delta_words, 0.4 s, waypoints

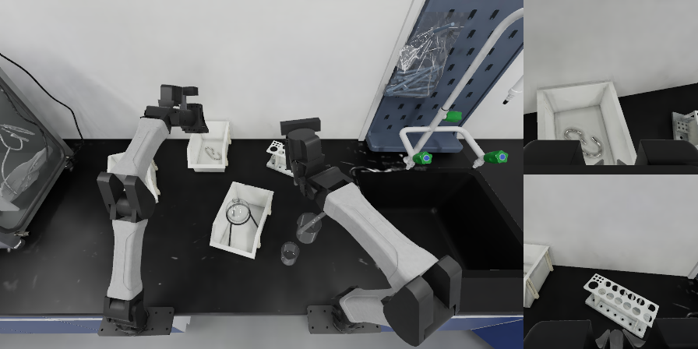R 99 533 501, -2 34 94, 99 -10 5, 12. L -218 622 705, 37 61 70, 93 -22 -29, 14. Camera 812, 0 78 62, 100 0 0

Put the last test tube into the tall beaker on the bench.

R right 17 down 11 near 93 tipnear 3 cw 2 tipright 2 close 12 L right 0 tipaway 0 open 1
